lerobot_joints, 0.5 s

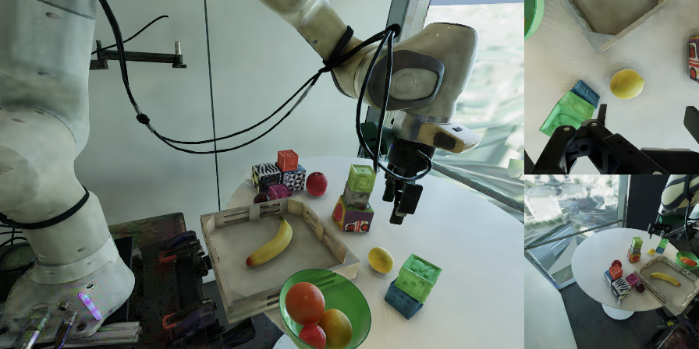R joints -5 22 -8 -107 3 127 21, 615 -136 160, -1 0 -100, 57 82 -1, 80. Camera 183 -449 488, 33 81 -48, 93 -36 3
{"j1.pos": -4.8, "j2.pos": 21.6, "j3.pos": -8.4, "j4.pos": -107.0, "j5.pos": 3.3, "j6.pos": 127.4, "j7.pos": 21.0, "grip.pos": 91}

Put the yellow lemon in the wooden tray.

{"j1.pos": -5.5, "j2.pos": 26.0, "j3.pos": -8.3, "j4.pos": -110.1, "j5.pos": 4.9, "j6.pos": 135.6, "j7.pos": 20.0, "grip.pos": 91}
